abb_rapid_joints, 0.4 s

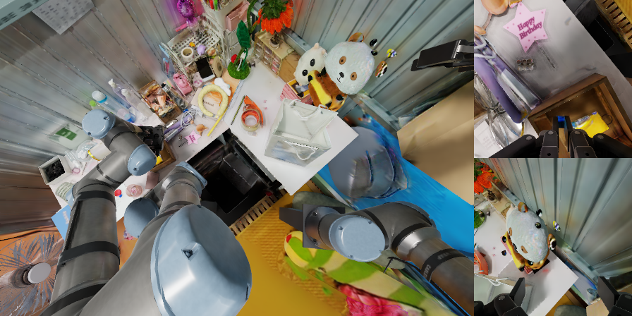R joints -72 -53 -111 -78 82 16, 371 -366 403, 48 1 -88, 0 -100 0, 87. L joints -39 -62 -155 -49 86 135, 268 390 29, 11 1 -99, -99 -8 -11, 11. Camera 75 -2 735, 23 7 -97, 8 -100 -6
T_ROB_R: MoveAbsJ [-72.0,-53.1,-111.3,-78.2,81.7,15.6], vmax, fine, tool0;
T_ROB_R: g_MoveTo 87.3;
T_ROB_L: MoveAbsJ [-39.5,-61.9,-154.6,-49.0,85.8,135.4], vmax, fine, tool0;
T_ROB_L: g_MoveTo 11.0;

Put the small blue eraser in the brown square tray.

T_ROB_L: MoveAbsJ [-38.9,-69.4,-158.3,-38.1,85.5,135.9], vmax, fine, tool0;
T_ROB_L: g_MoveTo 24.0;
